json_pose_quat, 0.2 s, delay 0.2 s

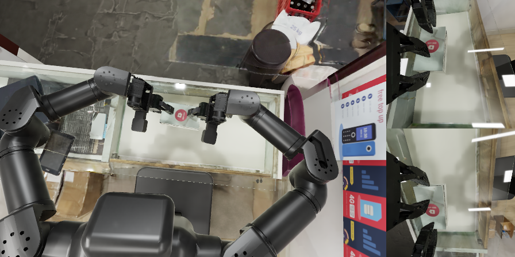R 416 -108 65, 3 31 -95, 8 95 31, 45. L 425 33 61, -2 -29 -96, 7 95 -29, 45. Camera 215 -100 1006, 15 0 -99, 10 -100 1
{"right": {"position": [0.416, -0.108, 0.065], "rotation": [0.010, 0.042, 0.987, 0.156], "gripper": 0.045}, "left": {"position": [0.425, 0.033, 0.061], "rotation": [0.005, -0.037, -0.988, 0.148], "gripper": 0.045}}

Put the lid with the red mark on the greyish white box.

{"right": {"position": [0.414, -0.107, 0.059], "rotation": [0.008, 0.041, 0.986, 0.159], "gripper": 0.044}, "left": {"position": [0.424, 0.031, 0.056], "rotation": [0.007, -0.037, -0.988, 0.152], "gripper": 0.044}}
